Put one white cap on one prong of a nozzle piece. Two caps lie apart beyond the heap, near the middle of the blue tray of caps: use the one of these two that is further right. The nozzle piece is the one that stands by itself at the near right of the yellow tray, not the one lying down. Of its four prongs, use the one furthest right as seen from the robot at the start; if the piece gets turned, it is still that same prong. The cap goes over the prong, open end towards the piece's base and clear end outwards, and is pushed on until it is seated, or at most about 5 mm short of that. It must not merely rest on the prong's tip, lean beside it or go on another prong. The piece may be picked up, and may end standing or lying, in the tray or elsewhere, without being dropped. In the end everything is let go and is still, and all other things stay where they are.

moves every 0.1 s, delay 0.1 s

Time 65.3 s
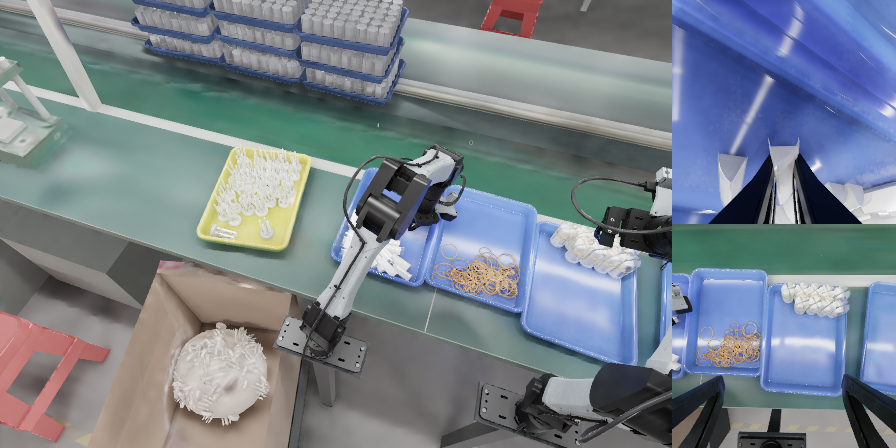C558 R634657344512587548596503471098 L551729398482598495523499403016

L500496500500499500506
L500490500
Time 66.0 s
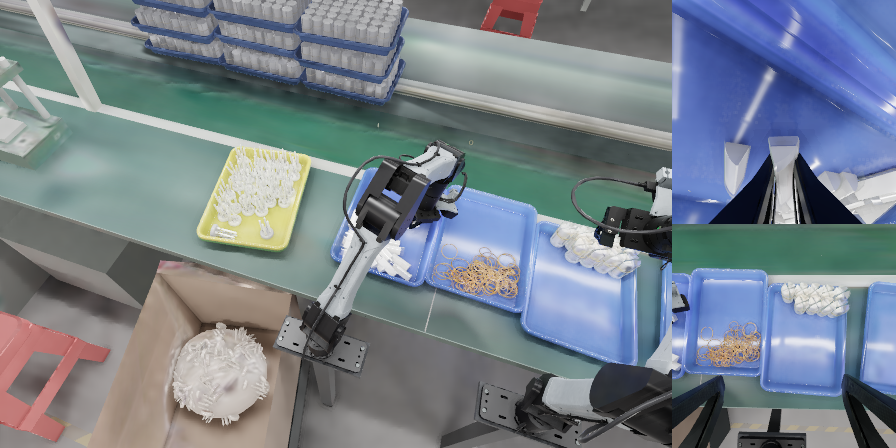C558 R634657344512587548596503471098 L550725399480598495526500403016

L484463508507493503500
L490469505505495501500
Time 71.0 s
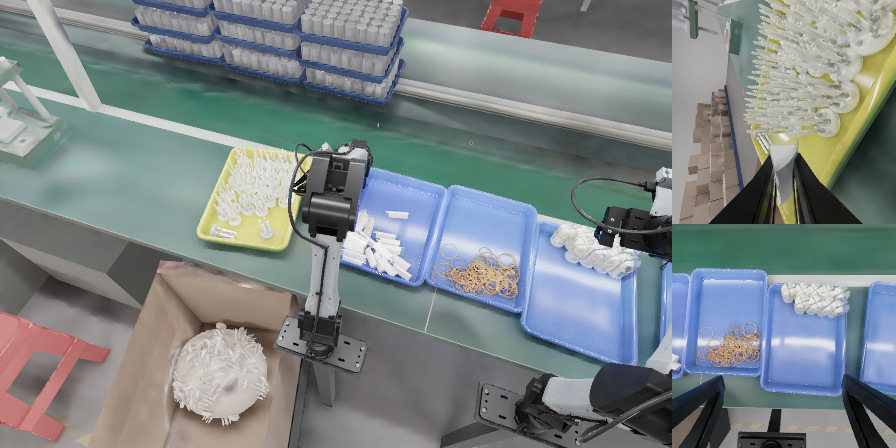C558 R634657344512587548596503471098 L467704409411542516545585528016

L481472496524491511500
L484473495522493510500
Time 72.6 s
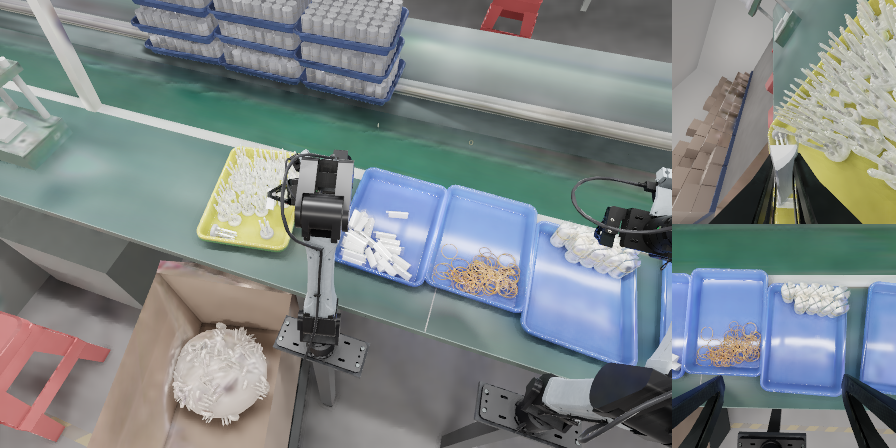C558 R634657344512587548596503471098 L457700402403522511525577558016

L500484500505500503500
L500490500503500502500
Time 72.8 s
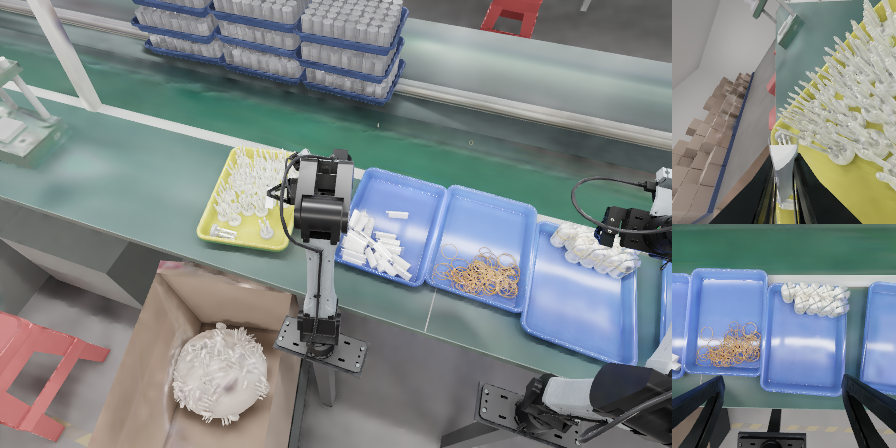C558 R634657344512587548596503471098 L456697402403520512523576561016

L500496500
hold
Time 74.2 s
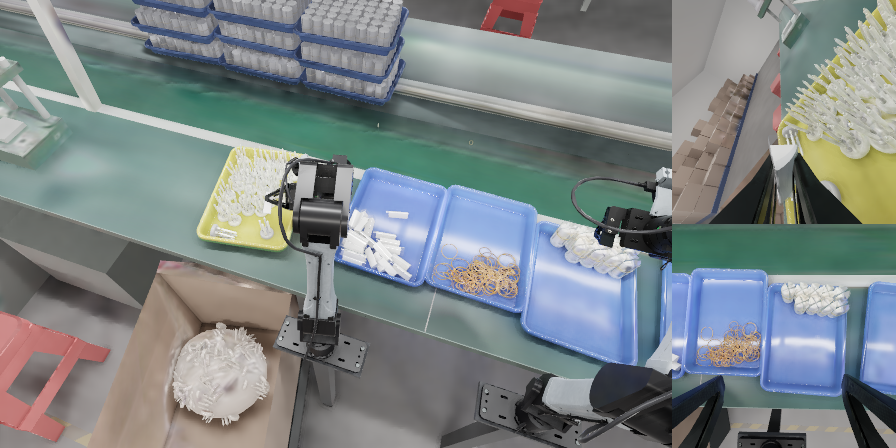C558 R634657344512587548596503471098 L456699398402519511522578559016

L500505493502499498500
L501507495502499498500
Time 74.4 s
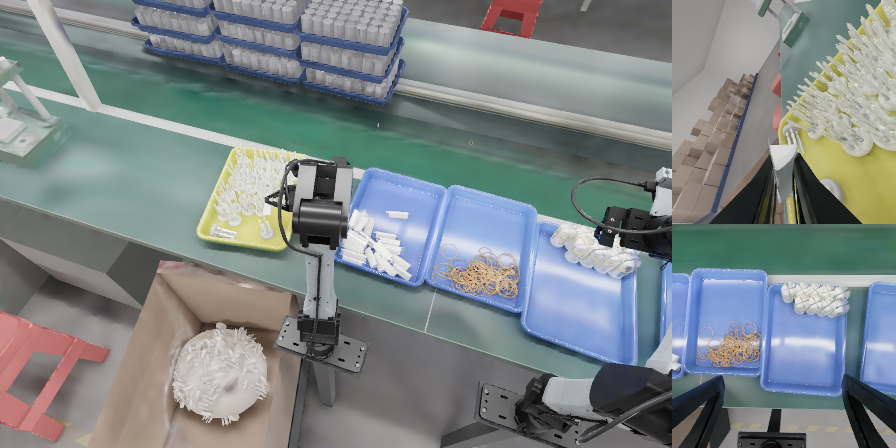C558 R634657344512587548596503471098 L456699397402519511522577560016

L500508494
L500509495
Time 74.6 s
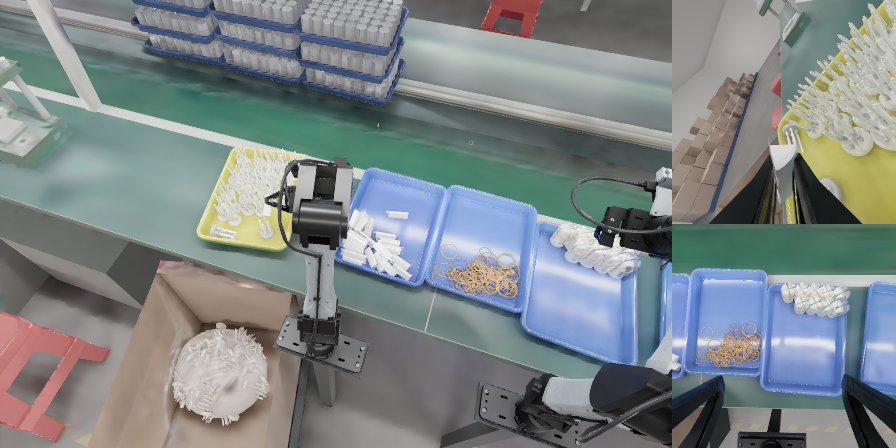C558 R634657344512587548596503471098 L456699396402519511521577560016

L500509496
L501507498
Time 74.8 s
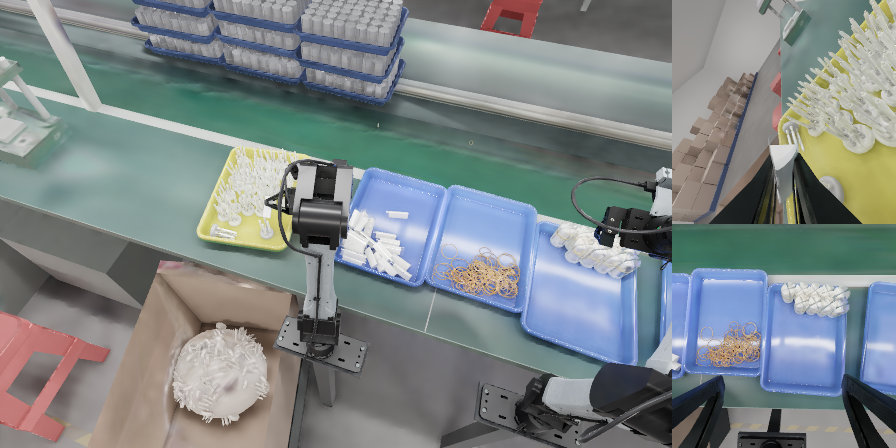C558 R634657344512587548596503471098 L456700395402519510521577560016

L501506499
L501505500
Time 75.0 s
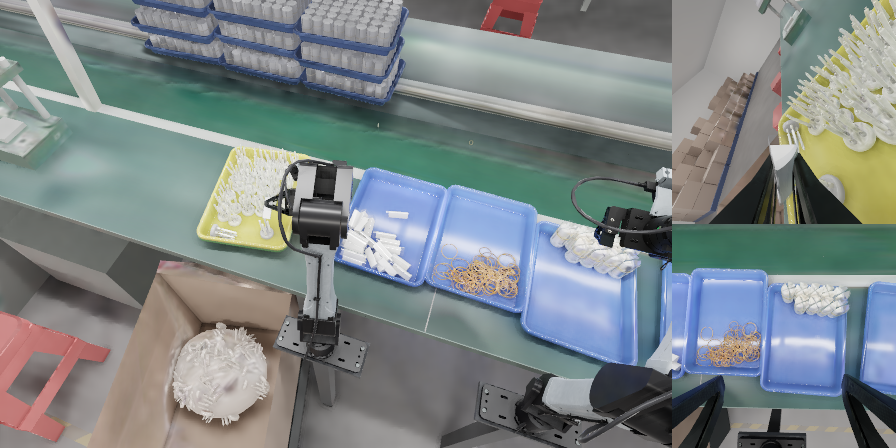C558 R634657344512587548596503471098 L456700395402519510521577560016

L500505500
L500505500
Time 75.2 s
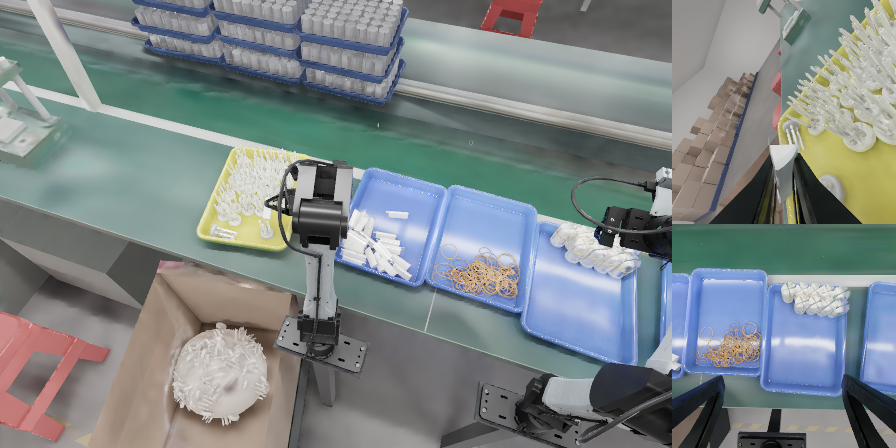C558 R634657344512587548596503471098 L456700395402519510521577560016

L501505500
L501505500
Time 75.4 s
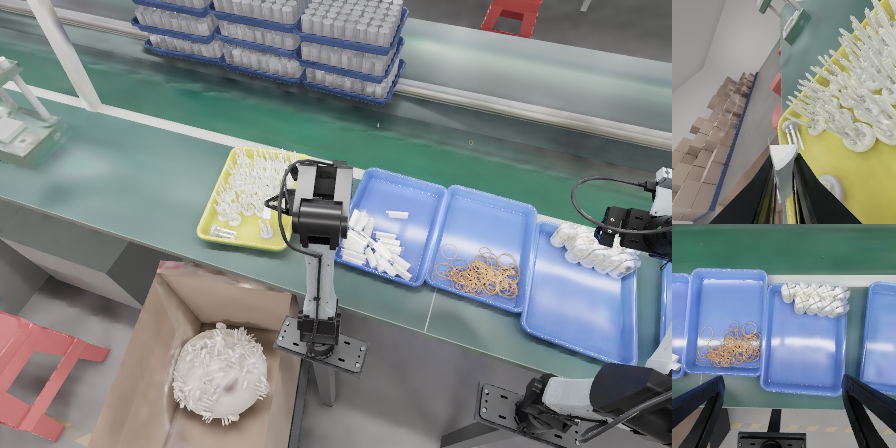C558 R634657344512587548596503471098 L456700395402519510521576561016

L501504500
L500504500
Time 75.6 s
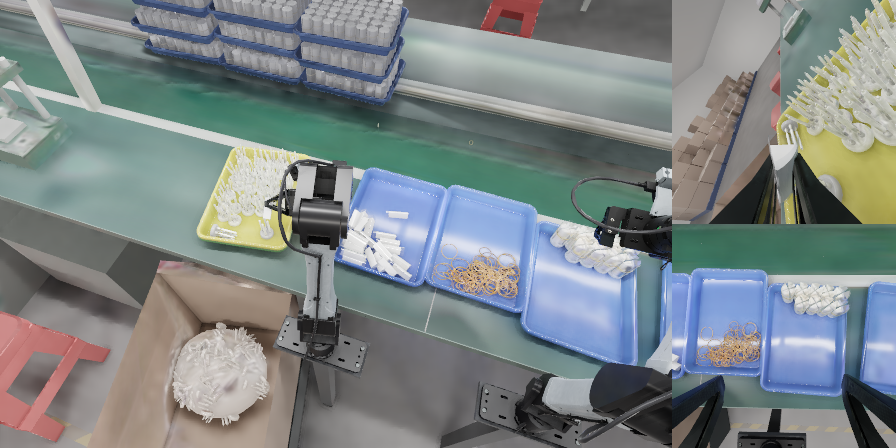C558 R634657344512587548596503471098 L456700395403520510522576562016

L500503500
L500502500
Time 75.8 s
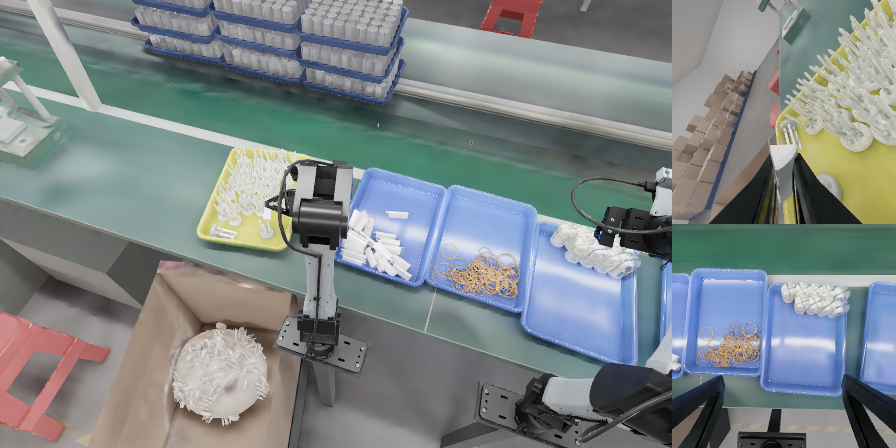C558 R634657344512587548596503471098 L456701395403520510522575562016

hold
hold
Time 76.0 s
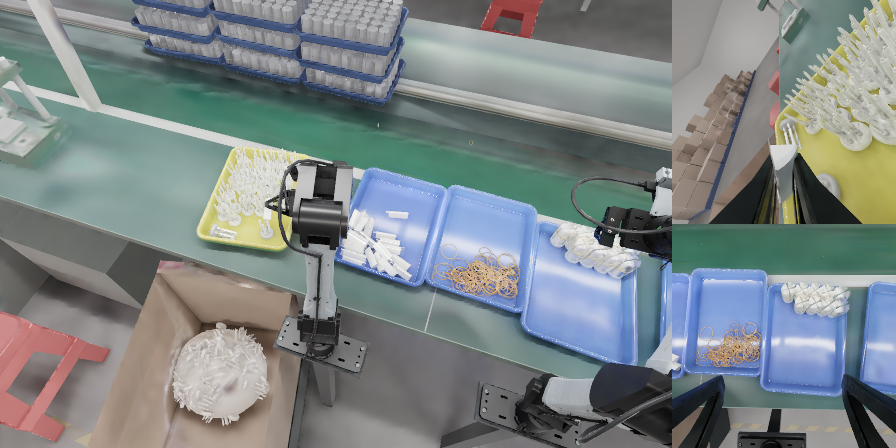C558 R634657344512587548596503471098 L456701395403520510522576562016

hold
hold
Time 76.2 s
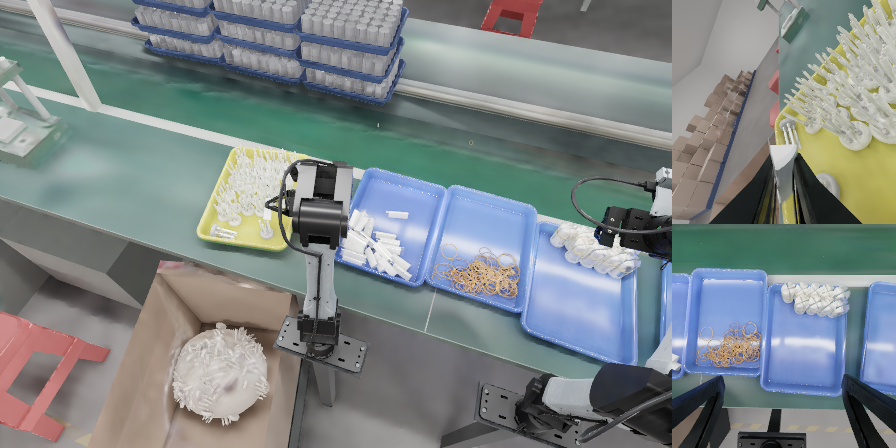C558 R634657344512587548596503471098 L456701395403521510522576561016

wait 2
L501497501500500498500
L501495503500501496500
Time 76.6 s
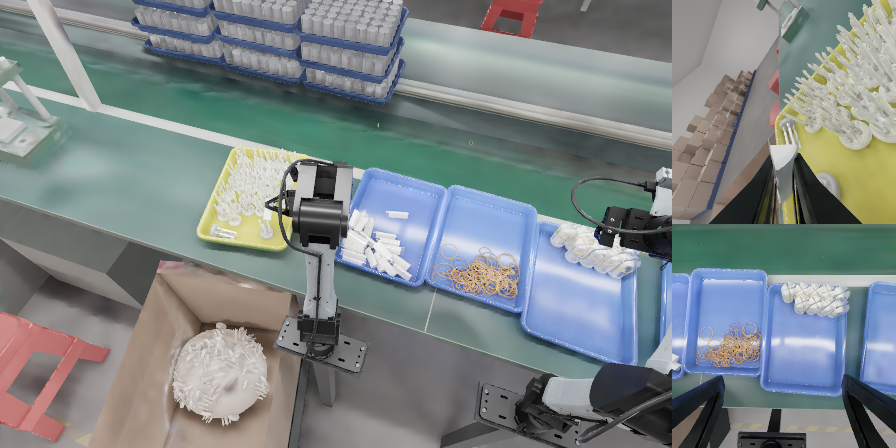C558 R634657344512587548596503471098 L456701395403521510522576561016

L502494504500501496500
L502491505501501496500
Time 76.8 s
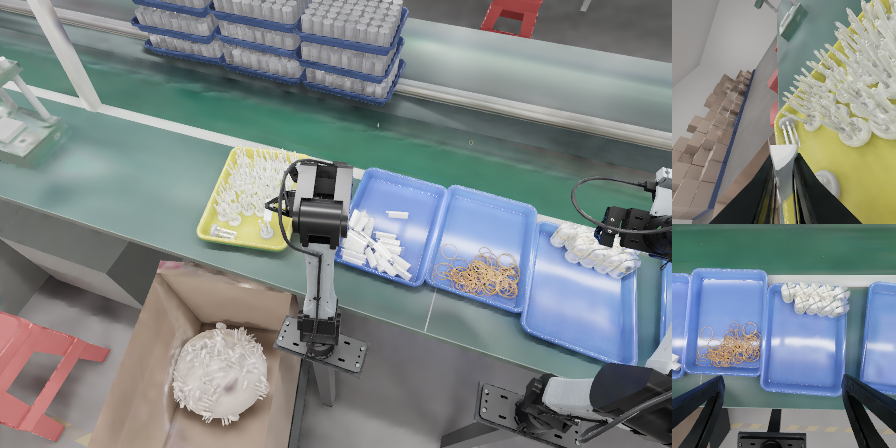C558 R634657344512587548596503471098 L456702395403522510524577559016

L501493504502501498500
L500493502503500500500
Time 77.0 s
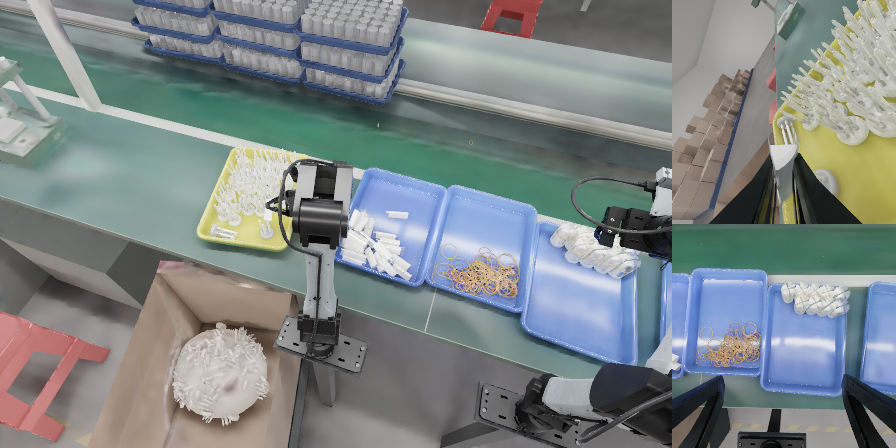C558 R634657344512587548596503471098 L456702395403524510525577559016

L500494501503500502500
L500495500504500502500
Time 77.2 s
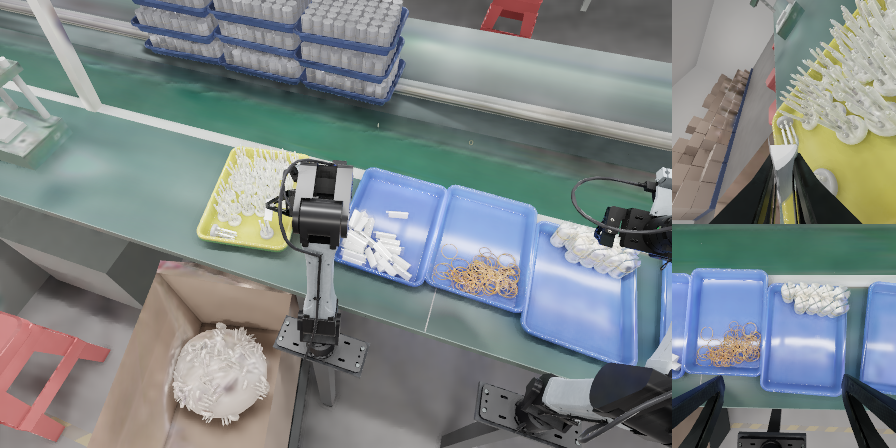C558 R634657344512587548596503471098 L456702395403524510525577558016

L499495500504499502500
L499495500504499502500
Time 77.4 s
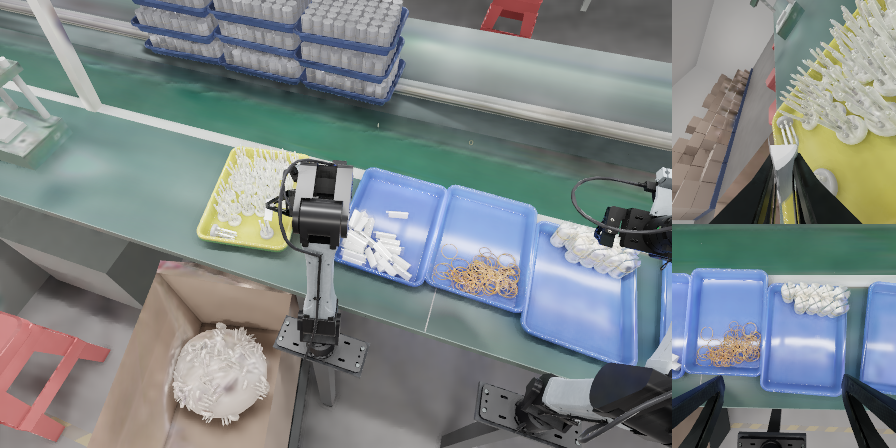C558 R634657344512587548596503471098 L456702395403524510525577559016

L499495500503499502500
L499495501502500502500
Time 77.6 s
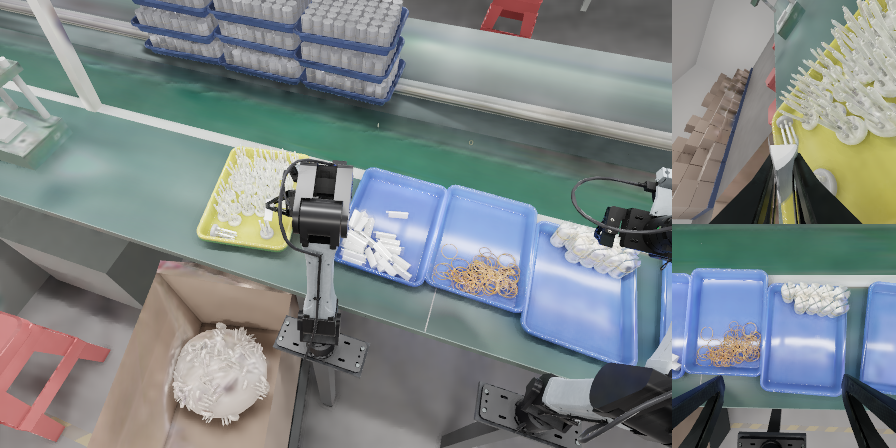C558 R634657344512587548596503471098 L456702395403524510525576560016

L499495501
L500495501
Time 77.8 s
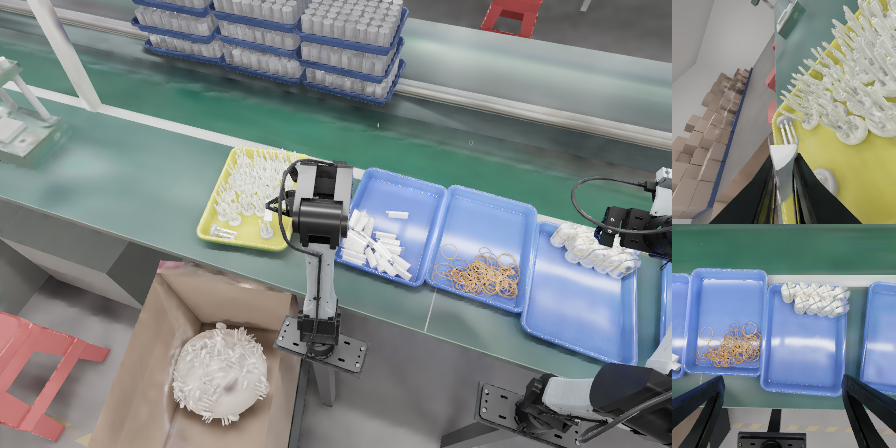C558 R634657344512587548596503471098 L456702395403524510525576560016

L500495501
L500496501
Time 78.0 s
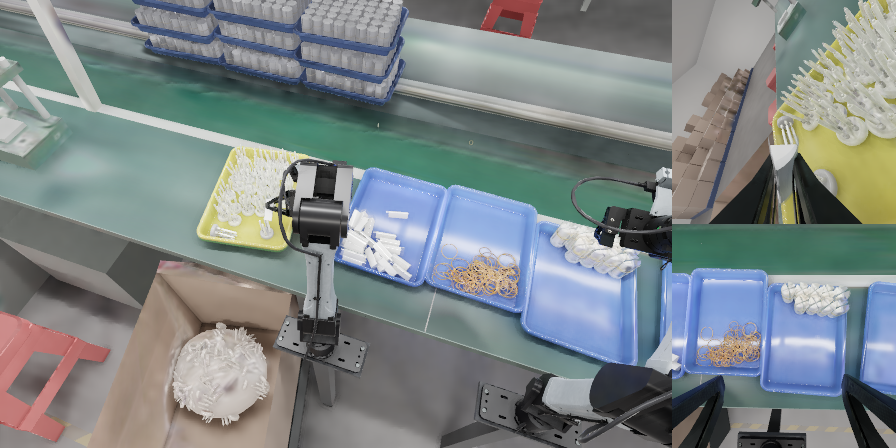C558 R634657344512587548596503471098 L456702395403523510524576560016

L499497501
L500498501
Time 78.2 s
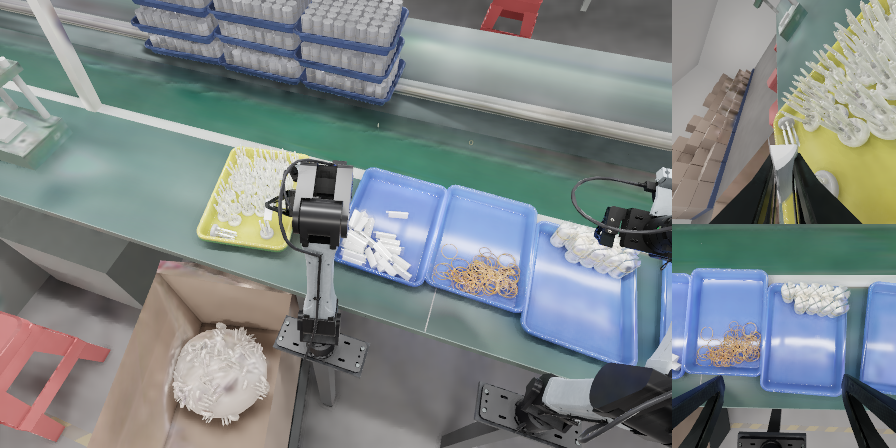C558 R634657344512587548596503471098 L456701395403522510523576560016

hold
hold
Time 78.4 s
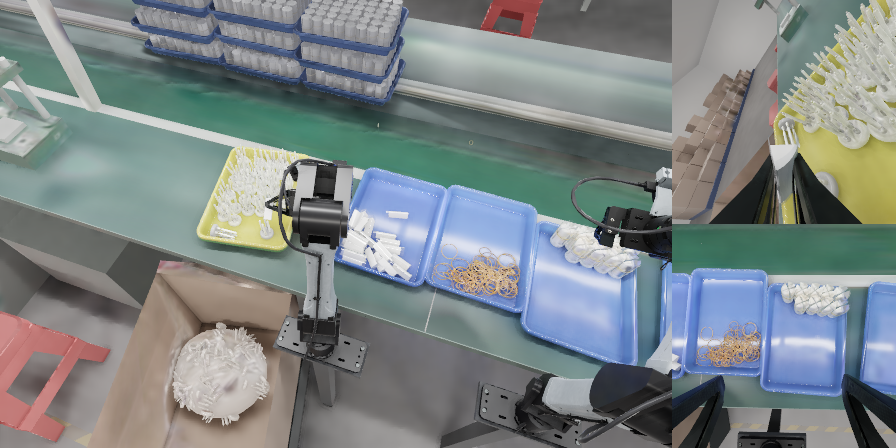C558 R634657344512587548596503471098 L456701395403522510523576561016

hold
L500500499501500500500
L499500498
L499502497
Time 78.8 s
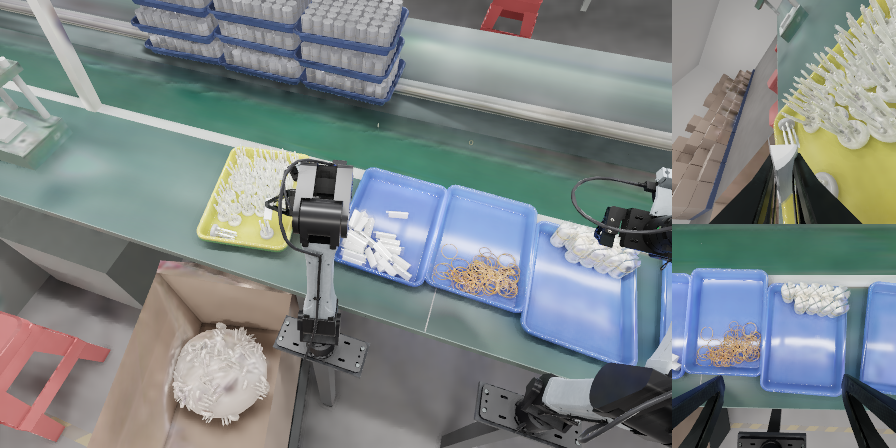C558 R634657344512587548596503471098 L456701395403522510523576561016

L499503497
L500502497501499500500
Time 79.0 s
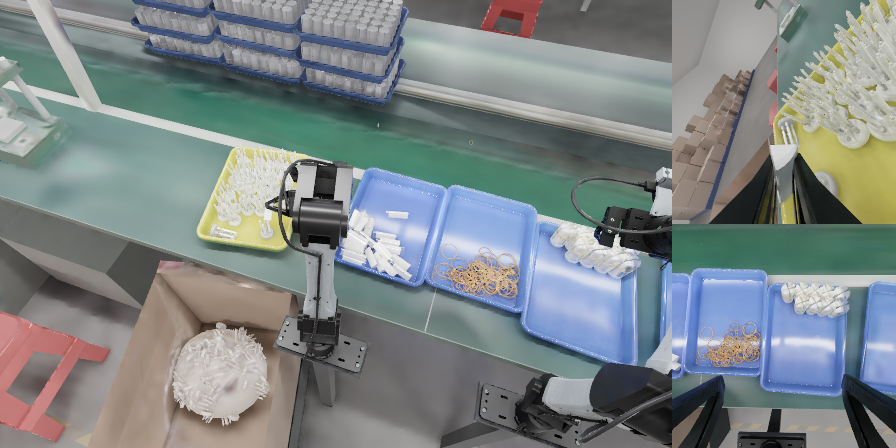C558 R634657344512587548596503471098 L456702395403521510523576561016

L500502498
L500504497
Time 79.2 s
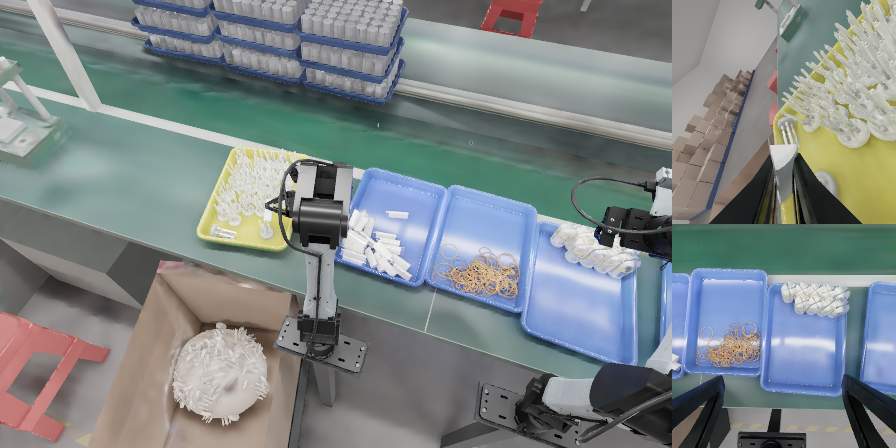C558 R634657344512587548596503471098 L456702395403521510523576561016

L500505497
L500504496504498499500
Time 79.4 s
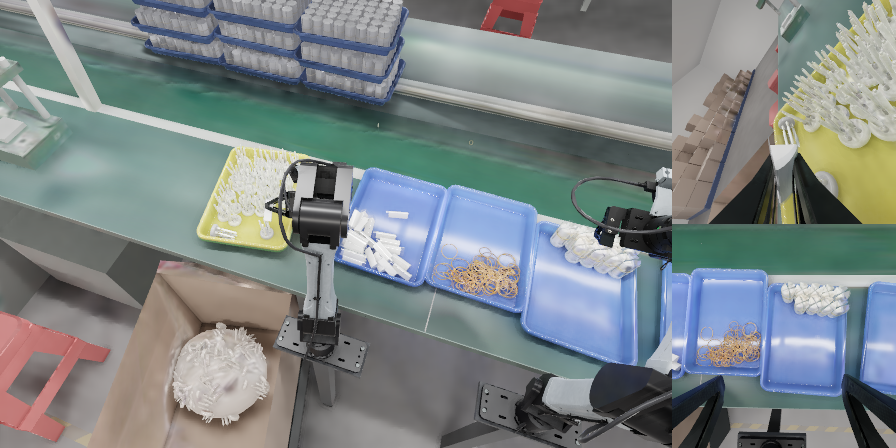C558 R634657344512587548596503471098 L456702395403521510523575562016

L499503495508497499500
L499502495511497498500
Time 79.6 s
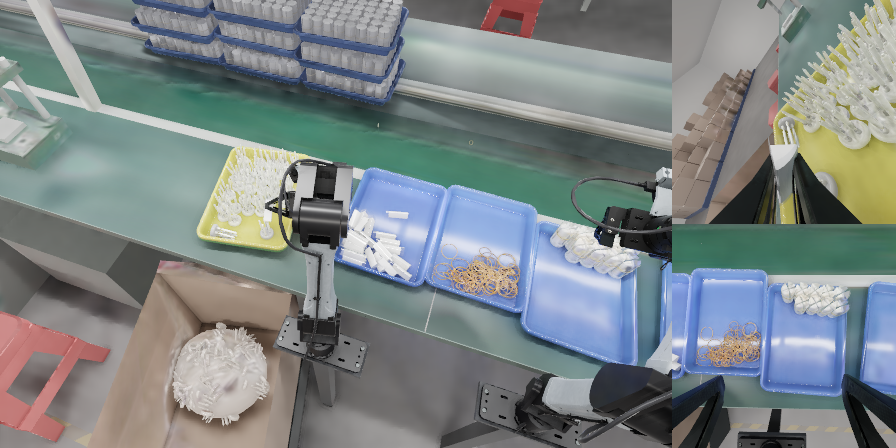C558 R634657344512587548596503471098 L456702394403520510522573565016

L499502495513497498500
L499501493518496497500
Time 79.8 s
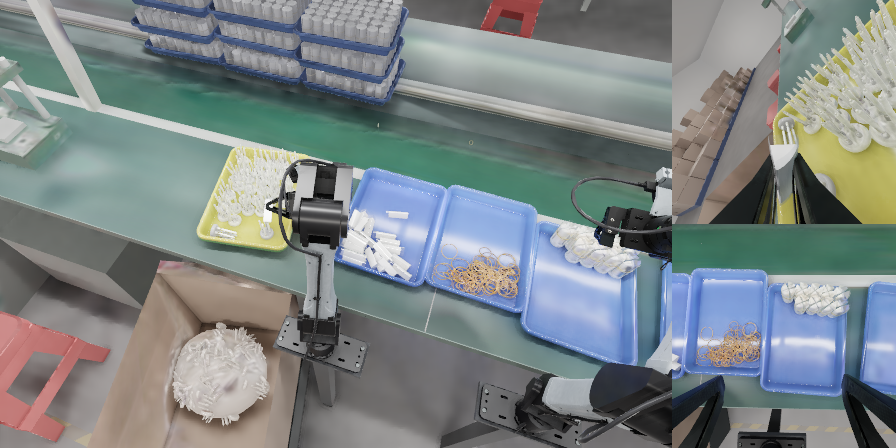C558 R634657344512587548596503471098 L456701394402519510521570568016

L498500491524495495500
L498500490528494494500
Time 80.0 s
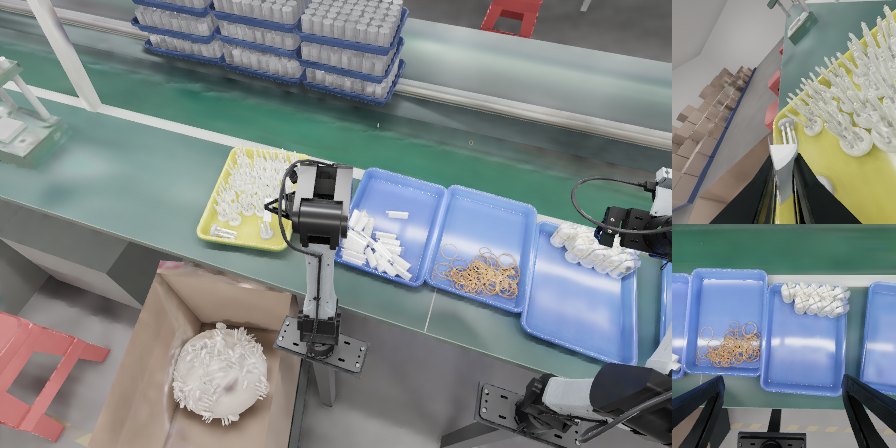C558 R634657344512587548596503471098 L455701393402519510520563575016

L498500490530493494500
L498501491531493494500
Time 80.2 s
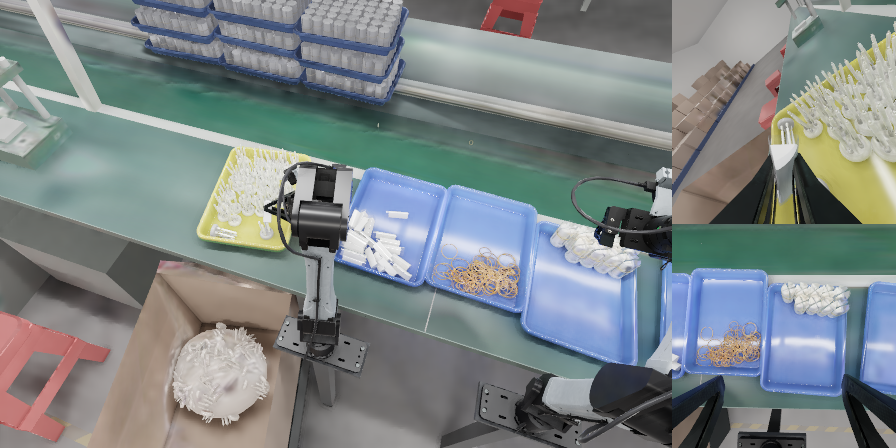C558 R634657344512587548596503471098 L455700392402518510518552583016

L497501489530493494500
L497501487530493494500
